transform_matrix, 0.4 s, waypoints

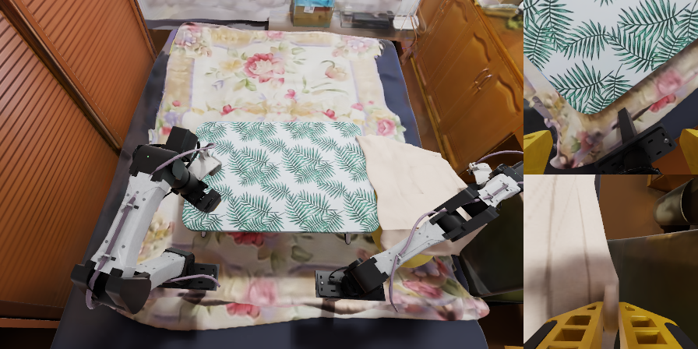R 352 -770 279, 33 -30 -90, 11 -93 35, 9. L 189 202 503, 20 -15 -97, -57 -82 1, 93. Camera -140 8 1198, 50 3 -87, 6 -100 0
right matrix: 0.939 0.106 0.328 0.352 0.210 -0.930 -0.302 -0.770 0.273 0.352 -0.895 0.279; gripper: 0.009
left matrix: 0.795 -0.573 0.199 0.189 -0.553 -0.820 -0.149 0.202 0.249 0.008 -0.969 0.503; gripper: 0.093

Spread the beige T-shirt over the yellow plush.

right matrix: 0.936 0.120 0.331 0.355 0.222 -0.931 -0.291 -0.766 0.273 0.346 -0.898 0.278; gripper: 0.000
left matrix: 0.795 -0.573 0.200 0.189 -0.553 -0.819 -0.150 0.201 0.250 0.009 -0.968 0.502; gripper: 0.094
